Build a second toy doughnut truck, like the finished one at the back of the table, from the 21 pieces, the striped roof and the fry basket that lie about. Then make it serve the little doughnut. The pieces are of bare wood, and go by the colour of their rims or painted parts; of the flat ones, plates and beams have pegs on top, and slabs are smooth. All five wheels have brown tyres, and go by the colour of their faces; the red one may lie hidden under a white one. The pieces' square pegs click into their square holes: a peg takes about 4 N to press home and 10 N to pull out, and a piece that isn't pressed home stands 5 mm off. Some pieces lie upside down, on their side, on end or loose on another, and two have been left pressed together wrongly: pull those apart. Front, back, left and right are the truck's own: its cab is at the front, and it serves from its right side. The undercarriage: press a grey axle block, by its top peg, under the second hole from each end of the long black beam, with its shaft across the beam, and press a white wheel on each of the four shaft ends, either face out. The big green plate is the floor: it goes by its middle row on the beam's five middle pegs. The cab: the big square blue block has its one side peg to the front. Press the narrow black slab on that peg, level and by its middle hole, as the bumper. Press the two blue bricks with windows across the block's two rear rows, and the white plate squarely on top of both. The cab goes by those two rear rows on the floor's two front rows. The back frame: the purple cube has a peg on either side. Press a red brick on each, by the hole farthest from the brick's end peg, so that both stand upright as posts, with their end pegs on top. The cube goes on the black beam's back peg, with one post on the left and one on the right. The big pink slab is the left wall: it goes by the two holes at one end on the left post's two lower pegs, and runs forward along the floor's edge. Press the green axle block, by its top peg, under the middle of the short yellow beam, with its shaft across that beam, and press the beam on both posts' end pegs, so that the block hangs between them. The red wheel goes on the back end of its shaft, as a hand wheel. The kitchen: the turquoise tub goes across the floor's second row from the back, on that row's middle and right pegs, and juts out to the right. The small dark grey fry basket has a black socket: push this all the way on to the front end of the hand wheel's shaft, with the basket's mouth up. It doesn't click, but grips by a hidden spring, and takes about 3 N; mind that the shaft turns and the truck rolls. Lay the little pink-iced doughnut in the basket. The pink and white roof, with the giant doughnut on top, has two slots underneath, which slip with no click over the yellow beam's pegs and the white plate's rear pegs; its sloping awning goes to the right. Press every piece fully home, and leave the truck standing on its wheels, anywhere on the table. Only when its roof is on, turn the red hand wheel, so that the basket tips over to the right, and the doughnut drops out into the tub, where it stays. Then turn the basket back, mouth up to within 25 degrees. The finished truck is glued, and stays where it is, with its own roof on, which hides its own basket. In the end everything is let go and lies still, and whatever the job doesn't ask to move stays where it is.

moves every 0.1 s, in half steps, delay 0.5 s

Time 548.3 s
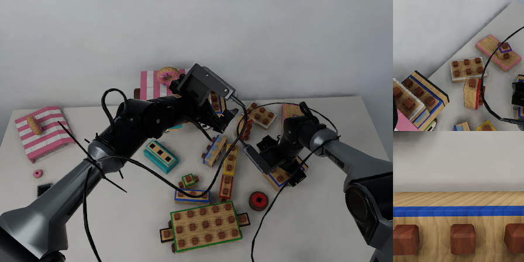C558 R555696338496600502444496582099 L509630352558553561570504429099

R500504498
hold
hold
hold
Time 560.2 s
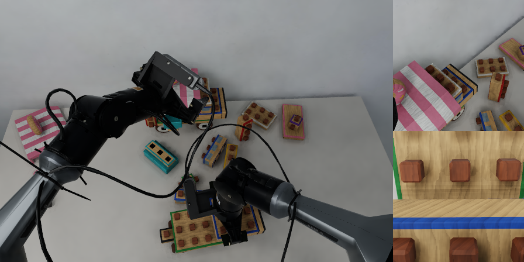C558 R515677297498600500480500598095 L492619350552551569577507436099

R496494498
R498494498
R498492498
R498494498
R498494498
R498494498
R498494498
R498492498
R498494498
R498494498
R498494500
R498494500
R498494500
R498494500
R500494498
R500494498
R500494498
R500494500
R500494500
R500494500
R500496500
R500496500
R500490500
R500484500
R500486500
R500488500
R500492498
R500496498
R500496500
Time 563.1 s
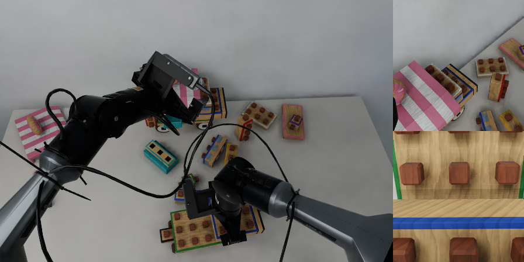C558 R514677297499600499480500598095 L492619350552551569577507436099

R500494500
R500494500
R500494500
R500494500
R500494500
R500494500
R500494500
R500496500
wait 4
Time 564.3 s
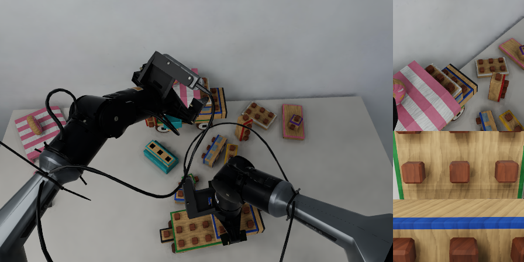C558 R514676297499600500480500598095 L492619350552551569577507436099

R502502498
R502504496
R502506498
R502504498
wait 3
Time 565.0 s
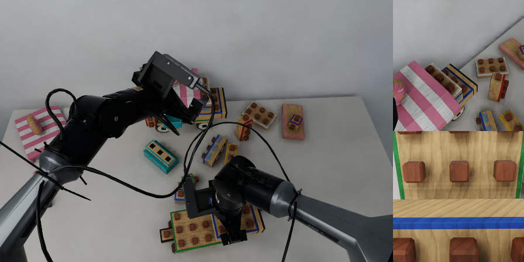C558 R515676297498600500480500598095 L492619350552551569577507436099

hold
R498504500
R496506502
R496506502
R496504502
R496504502
R498504502
R498506502
R496504502
R496504502
R496504502
R496504502
R496504502
R496504502
R498504500
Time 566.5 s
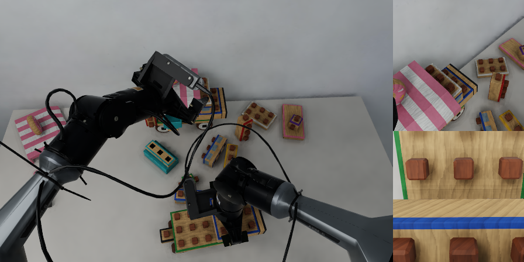C558 R515676296499600499480500598095 L492619350552551569577507436099

hold
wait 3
R500504500
R500504500
R502506500
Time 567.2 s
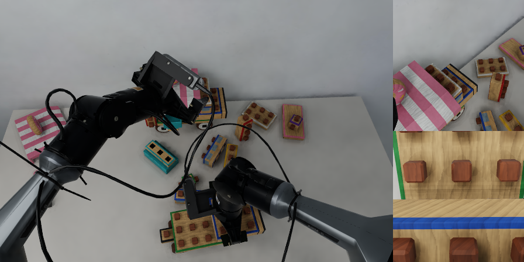C558 R514676297498600500480500598095 L492619350552551569577507436099

R502506498498500498490
R502506498
R502506498
R502506500
R502506498498500498490
R502506498
R502506498498500496490
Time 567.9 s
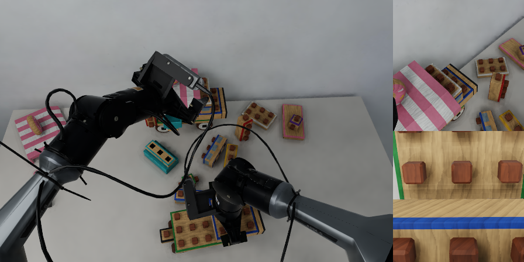C558 R515677296499600499480501598095 L492619350552551569577507436099

R502508498
R502508498
R502506498
R504506498496500496490
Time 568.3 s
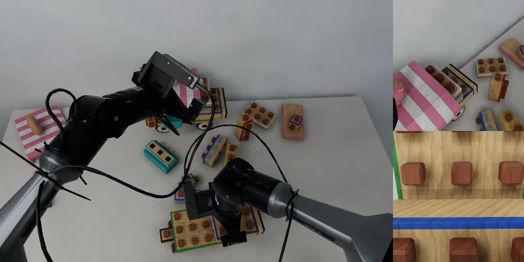C558 R514678296499600499480501598095 L492619350552551569577507436099

R504506498
R504506498
R500500500500500500490
hold
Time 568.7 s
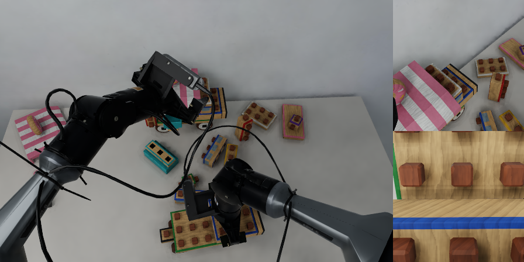C558 R514678296500600499480501598095 L492619350552551569577507436099

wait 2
R502500498502500502490
R502500498504498504490
R504508496502498502490
R506514494500498500490
R519532485492500492490
R529546476489500485490
R531548476489500485490
R538556470485498481490
R542562466483498481490
R546568462481500479490
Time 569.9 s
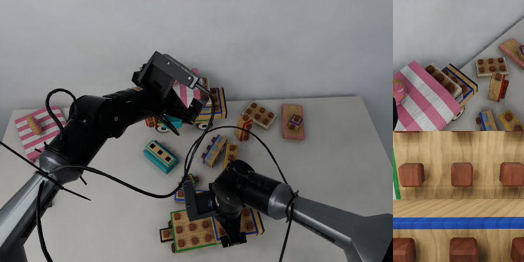C558 R514679296498600500480500598095 L492619350552551569577507436099

R548568461481500477490
R550570459479500475490
R552572457479500475490
R556576455477500473490
R561578453478498471490
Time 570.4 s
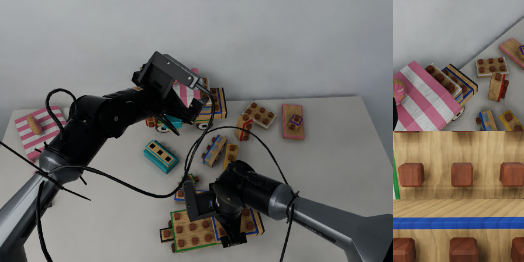C558 R514679296498600501480499598095 L492619350552551569577507436099

R563582449476498469490
R565584447476500469490
R563582449476500471490
R563582449476500471490
R563582449476498469490
R563582449476498469490
R563582449476500469490
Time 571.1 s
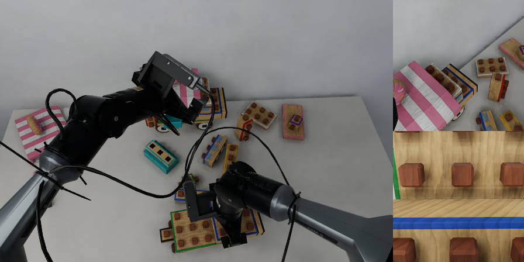C558 R515679296497600501480499598095 L492619350552551569577507436099

R563582449474500469490
R563582449474500469490
R563582449476498469490
R561582451476498469490
R561582451476500471490
R561582449476500471490
R561582449476500469490
R563582449476498469490
R540554468483498479490
R517528487493500490490
R504512496496500496490
R494498506502500502490
R498508500
R502510498
R502510498
R502510498
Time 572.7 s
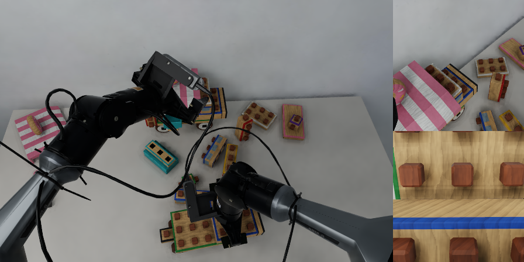C558 R514679296497600501480498598095 L492619350552551569577507436099

R502510498
R502510498
R502510498
R502510498
R504510496496500496490
R508510494496500496490
R521530483491500489490
R531546476487500483490
R533548474487500483490
R542556468483500479490
R544562464481500477490
R548568461479500475490
R550568461479500475490
R552570459479500475490
R556572457479500473490
R559576453477500473490
R563580449476500471490
R565582447474500469490
R567584447474500469490
R567584447474500469490
R565584447476500469490
R565582447476500469490
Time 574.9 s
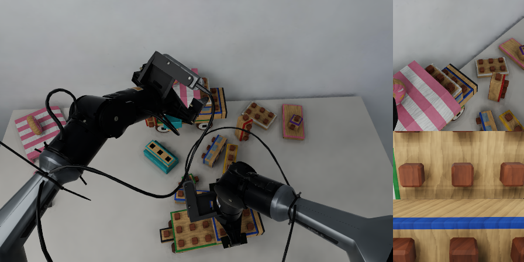C558 R515679296497600501480498598095 L492619350552551569577507436099

R565582447474500469490
R565582447474500469490
R565582447474500469490
R565582447474500469490
R565582447474500469490
R565582447474500469490
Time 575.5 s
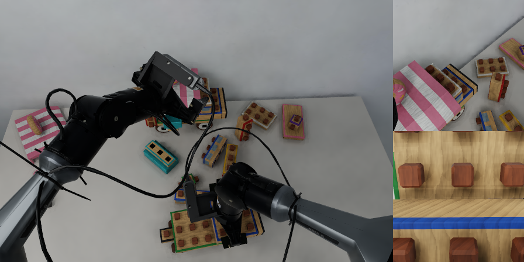C558 R515679296497600501480498598095 L492619350552551569577507436099

R565582447474500469490
R565582447474500469490
R565582447474500469490
R542554466483500479490
R517528485493500490490
R506512494496500496490
R496496506502500500490
R500506502
R504510498
R504510498
R504510498
R504510498
R504510498
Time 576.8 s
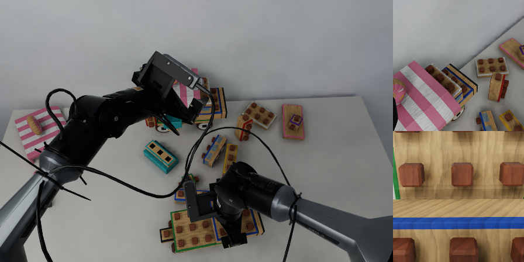C558 R514679296497600501480498598095 L492619350552551569577507436099

R504510498
R504510498
R504510498498500498514
R504510498498500498505
R504510498
R502506498
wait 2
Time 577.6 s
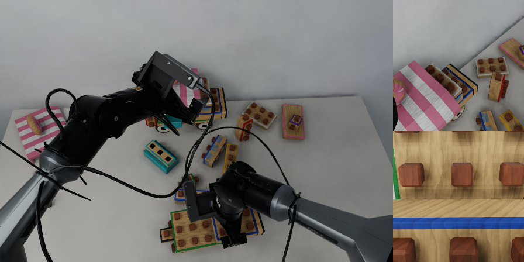C558 R515679296498600501480499598097 L492619350552551569577507436099

hold
hold
hold
hold
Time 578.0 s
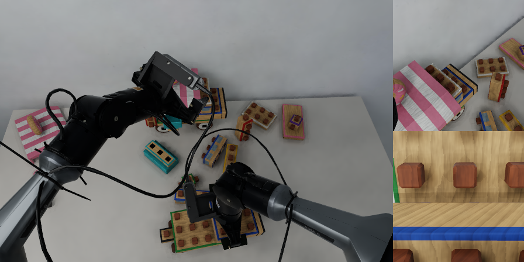C558 R515680296499600500480500598098 L492619350552551569577507436099

R500486500
R500476500
R500464500
R498452502
R500450500
R500454500
R500464498
R500472498
R500480498500500500460
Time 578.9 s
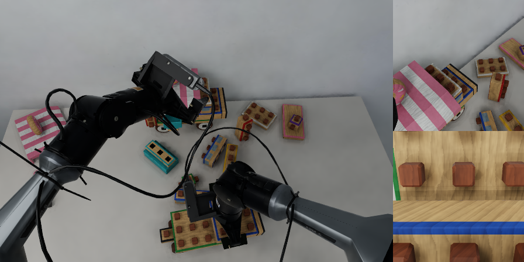C558 R515677296498600500480499598099 L492619350552551569577507436099

R500484500500500502460
R500486500502500502460
R500486500502500502460
R500486500502500500460
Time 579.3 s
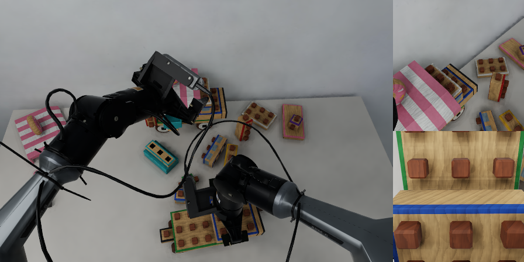C558 R515673296498600500480499598097 L492619350552551569577507436099

R500486500
R500486500
R500486500
R500486500
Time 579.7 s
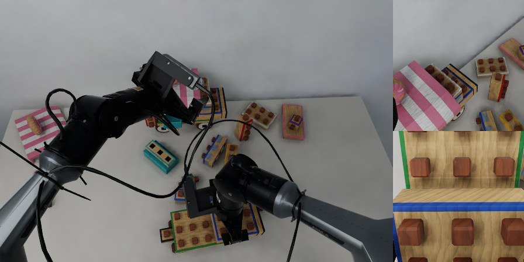C558 R515673296498600500480500598095 L492619350552551569577507436099

R500482496496504506490 L499486484502502500481
R501482490493506512490 L498472470502504498481
R499482486489510517490 L497456448502506496460
R499482484485512523490 L498450432502508496460
R501484484485514523490 L500452426500510496467
R497478484482516529490 L510472416487506487460
R493472484482518533490 L517492411471502480461
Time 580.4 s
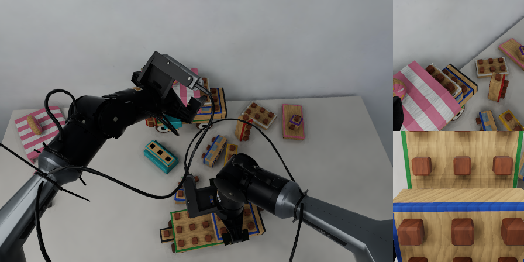C558 R514670295495600499482500598095 L491616348553549569577507436075

R493480490489512525490 L518504435473500483477
R490478491489514527490 L521520451469496482500
R488474493488518531490 L524532459465494480500
R486470497488524537490 L526542457457490478500
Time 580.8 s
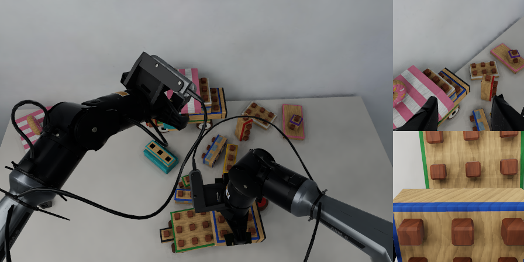C558 R515666292483598491490508599095 L490608337557548567575504434014

R482470499488526541490 L526546457455488478500
R484476505490528542490 L526544455455486478500
R485480509492530540490 L526544455455486478500
R491486516492534538490 L524542455453486479500
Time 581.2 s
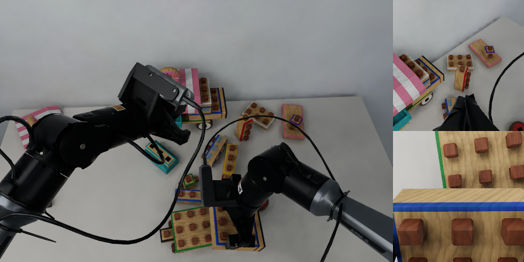C558 R514662290468593485498515599095 L493611329560552561576485437000

R493490520492536536490 L524542455453486481500
R499498526492538532490 L523540453453484483500
R503502528492540530490 L523542451453484483500
R508506532495542526490 L521542451455482486500
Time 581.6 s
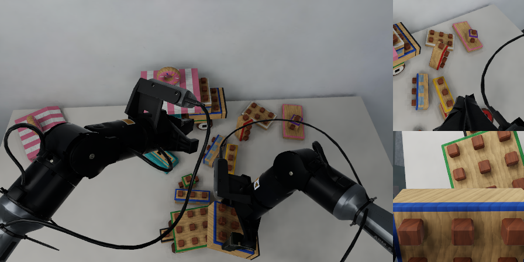C558 R513659289450585485507522597095 L496617323561558554578465448000

R514508535495544524490 L519542449455482486500
R518510537495546522490 L517540449455482488500
R522512539495544520490 L515540449452480489500
R518518533497536516490 L515538447452480489500
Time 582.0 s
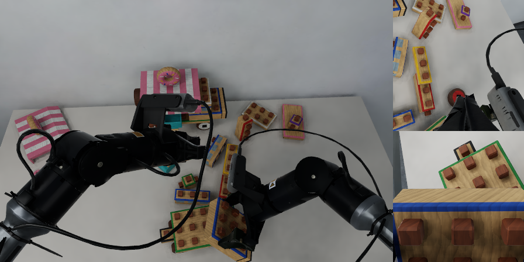C558 R513659290433574493523531592095 L499624315562565543578446470000

R514524529499528510490 L515538447454480492500
R509522521502516506490 L513538447454478492500
R507522514502510502490 L511538445454478494500
R505518512502506500490 L509538444454478496500
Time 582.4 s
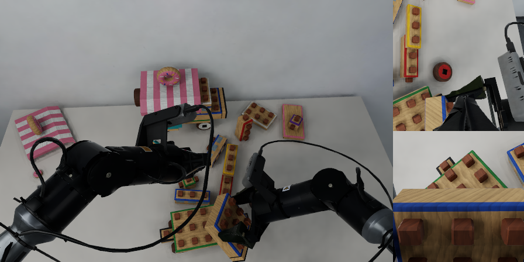C558 R515661294425566506540538584095 L501631308562571534577436493000

R507518512502506498490 L509536444454478498500
R509518511 L513544449454478500500
R509518511 L516552455454476502500
R509518511500506496490 L525566473462482506500
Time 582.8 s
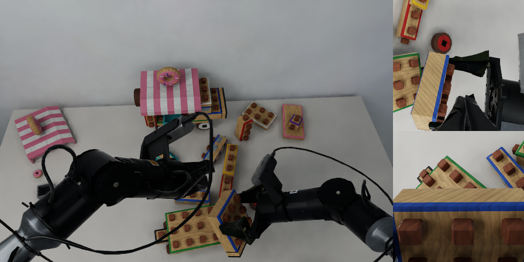C558 R516662296423563511544540580095 L502636301561575526574434516000

R509518511500506496490 L532582492467486510500
R509518513500506496490 L538590504475492513500
R509518511500506496490 L528564505484494507500
R509518511500506496490 L526554509490496505500
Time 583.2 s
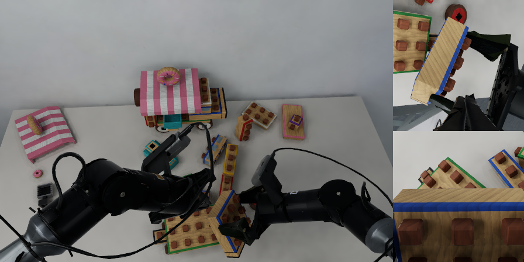C558 R515662296422562511544540581095 L503641294559579517568440541000

R509518511500506496490 L524550509492498506500
R509518511500506496490 L526550509494500506500
R509518513500506496490 L524552505492500508500
R507512512 L518546497492502508500
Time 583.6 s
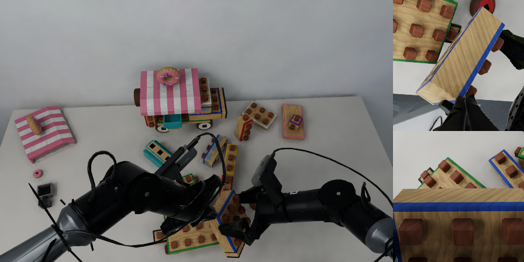C558 R515662296422562511544540581095 L508654293554584508569451554000

R503502514 L516538495494502506500
R503496516 L514534493494502504500
R501494516 L514536493494502504500
R501496516 L515540491494504504500
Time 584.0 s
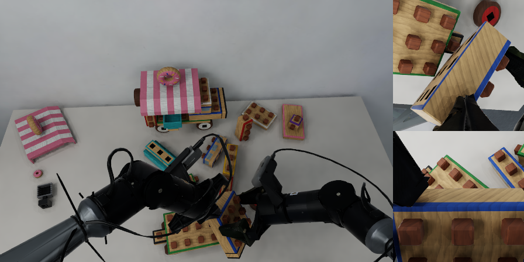C558 R516664295423563511545540580095 L509658296552585508569453555000

R501494518 L513540487492504506500
R501494518 L509544482492504506500
R501494518 L507548480492504506500
R501494518 L507546478490506505500
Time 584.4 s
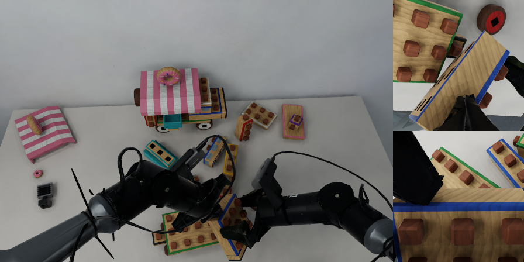C558 R516665295424564511545541580095 L510660297552585509568453556000

R501494518504504502490 L505544476490506507500
R501494516 L505542474488506507500
R501494516 L505542472488506507500
R501494516506502500490 L503542472487506509500
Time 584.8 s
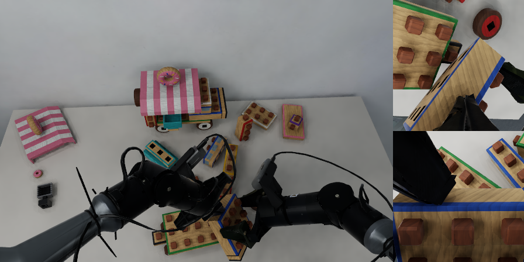C558 R516665295424564511545541580095 L511661299553584511567451556000

R499494516 L503542472487506509500
R499494516 L503542472487506509500
R499494516506504500490 L503542472487506509500
R499494516 L503542472487506509500
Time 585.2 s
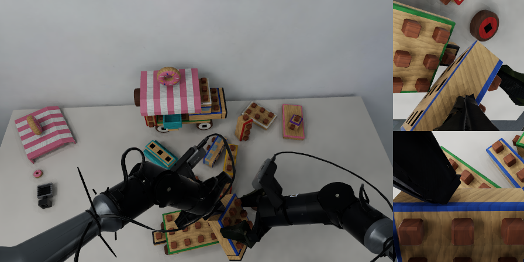C558 R516665295424564511545541579095 L512662299553584511567450555000

R499494516 L503542472487506509500
R499494516 L503542472487506509500
R499494516 L503542472487506509500
R499494516 L503542472487506509500
R501494516 L503542472487506509500
R499494516 L503542472487506509500
R499494516 L503542472487506509500
R501494516 L503542472487506509500
R499494516 L503542472487506509500
R499494516 L503542472487506509500
R499494516 L503542472487506509500
R499494516 L503542472487506509500
R499494516 L503542472487506509500
R499494516 L503542472487506509500
R499494516 L503542472487506509500
R501498518506504500490 L504548470487506509500
R503504522508504500490 L506554468485506509500
R503506522508504500490 L506556468485506509500
R503508522508506500490 L504558466485506509500
R505514520506506498490 L498566462483508513500
R509520519504506496490 L492574456481510517500
R513526511500506492490 L481584445477512521500
R514528505496506492490 L473586438475512525500
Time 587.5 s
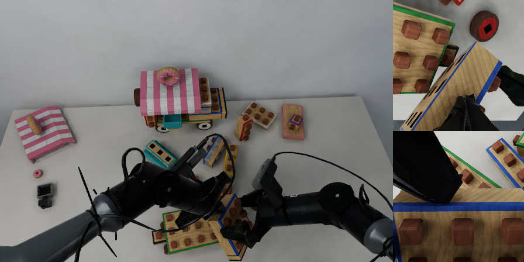C558 R517666295423564510545541580095 L512663300553584511566450556000

R510516507498506496490 L477572443477512521500
R508512504498506498490 L475568443477510521500
R508510502498506498490 L473564444479512521500
R508512502496506498490 L473562444479512521500
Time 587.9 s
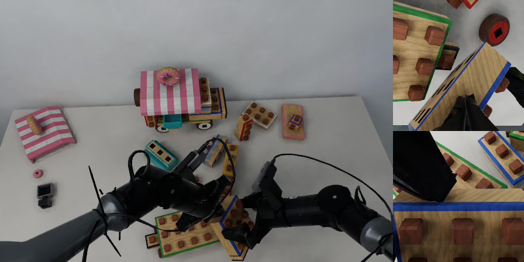C558 R518671295427567512547537580095 L511668298550586509568454557000

R506508502 L478552453481510517500
R506508498496504498490 L482540461485508513500
R504510492 L485532473489506511500
R505512488494500498490 L485530475489506511500
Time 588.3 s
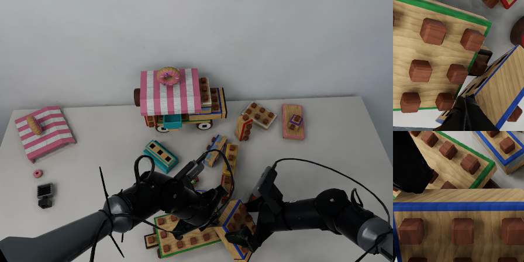C558 R521676295430571512550536579095 L508676294544590501572463559000

R503512486494498498490 L485532475489506511500
R501510486494498500490 L487528477491506510500
R503510486494498498490 L483530475489506511500
R505512484494498498490 L482534471489508511500
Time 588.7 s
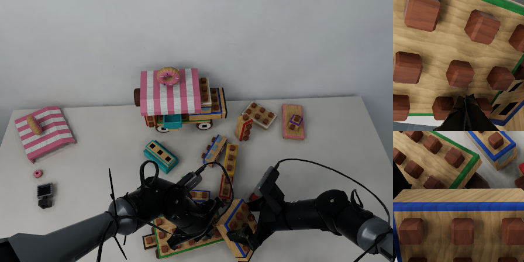C558 R522678296432572514553534578095 L505681289539592494575472559000

R505512484494498498490 L482534471489508511500
R503512484494498498490 L482534471489508511500
R503512484494498498490 L481534473489506511500
R505512484494498498490 L482534471489506511500
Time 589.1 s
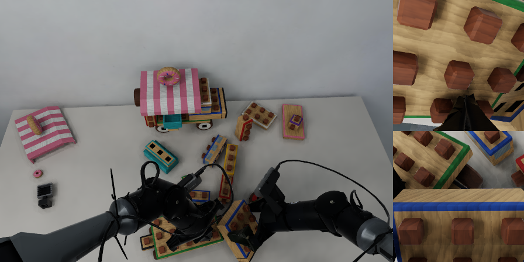C558 R523678296433573514553534577095 L505681289538592494576473559000

R505512484494498498490 L482534471489506513500
R503512484494498498490 L481534473489506511500
R503512484494498498490 L482534471489506511500
R503512484494498498490 L482534471487506511500
R503512484494498498490 L481534473489506513500
R505512484494498498490 L481534473489506511500
R505512486494498498490 L482534471489506511500
R503510486494498498490 L482534471487506511500
R503510486494498500490 L481534473489506511500
R503510486494498500490 L481534473489506511500
R503510486 L482534471489506513500
R503510486494498498490 L482534471489506513500
R503512486494498498490 L481534473487506511500
R503512486494498498490 L482534471487506511500
R503510486 L482534471487506511500
R503510486 L481534473489506513500
R503510486 L481534473489506511500
R503510486 L481534473487506511500
R503510488 L482534471487506511500
R503510488 L481534473489506513500
R494494494498498504490 L493514484494504506500
R486478499500498508490 L506496496500502500500
R480462505501498512490 L520478507504500494500
R474450509503498516490 L529462520511498489500
R465430516507496522490 L542438532517498481500
R459414526513496527490 L548422539521496475500
R465414522513498523490 L538430530517496481500
R471420514509496519490 L529440520511498487500
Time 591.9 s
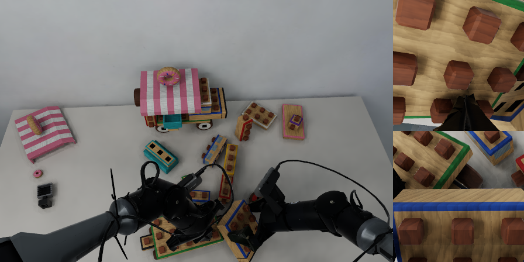C558 R523678296433573514553535577095 L505681289539592494576472559000

R474428503505496516490 L527446515509498488500
R474432497501494514490 L525448511507498488500
R474440493501494514490 L526454509507498488500
R474446493501492514490 L526462509505498490500
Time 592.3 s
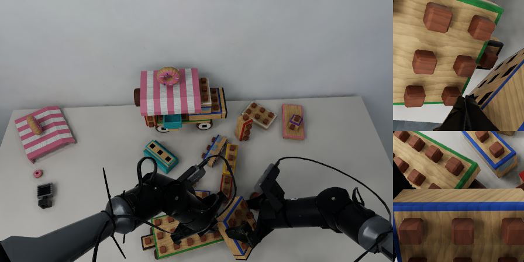C558 R521672299429569517552535578095 L508673293545589500574463557000

R474452493501492514490 L526468509505498490500
R474456493501492512490 L526472509507498490500
R476458493501494512490 L527472511507498488500
R476458493501494514490 L527474511507498488500
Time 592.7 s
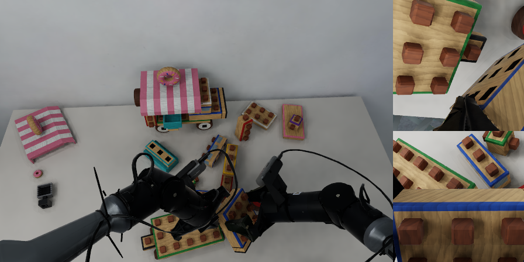C558 R520668300429568518553535578095 L508670293545589501573462556000

R476458493501492514490 L525474511507498490500
R476458493503492512490 L525474511507498490500
R474458493501492514490 L525474511507498490500
R474460493501492514490 L526474509507498488500
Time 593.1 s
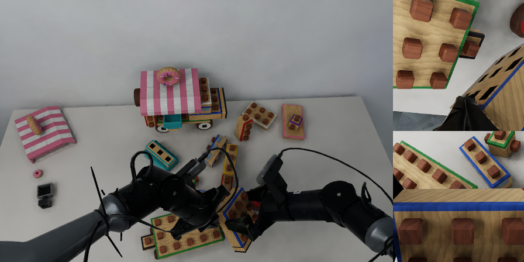C558 R520667300429568518553535578095 L508669293545589501573463557000

R476460493501492512490 L526476509507498488500
R488480495500496506490 L508486506504500494500
R502500498498500500490 L490496501500500500500
L482492501
R498496500 L476490499
R494488504 L466482496
R492482508 L462476492
R492480508504500504490 L466474492
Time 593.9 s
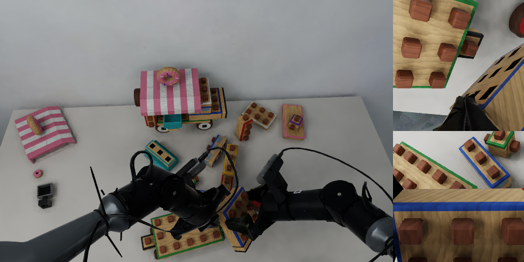C558 R521668299429569517553536577095 L508668294545589501573462557000

R492480508504500504490 L474476493
R492480508504500504490 L480480491
R491480510506500506490 L484480493
R491478510506500506490 L488480497
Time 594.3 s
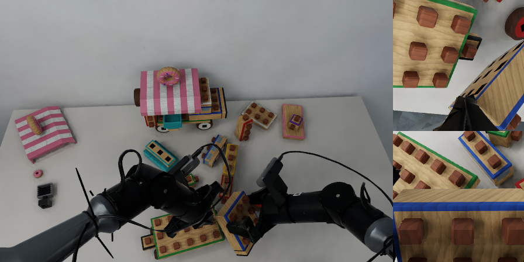C558 R521669298430570516553536577095 L504665295546589503572460557000

R491478510506500506490 L490480499
R491478510506500506490 L492478500
R489478509506500506490 L492478500
R489478509506500506490 L492482500
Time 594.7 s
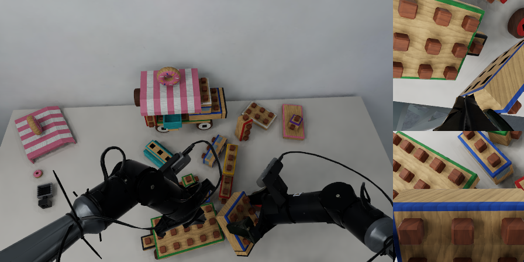C558 R521670298430570515553536576095 L500661293546589501572462557000

R489478509506500506490 L494488502
R491478512506500506490 L496494502
R491478512506500506490 L498496502
R491480510506500504490 L498496502
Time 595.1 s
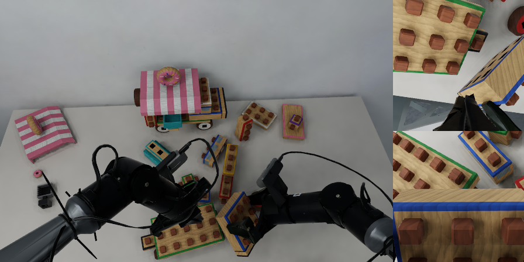C558 R521670298430570515553536576095 L499659293546589501572462557000

R492480508506500504490 L498496500
R491480510506500504490 L498496500
R493480510506500504490 L500496500
R493480510506500504490 L500496502
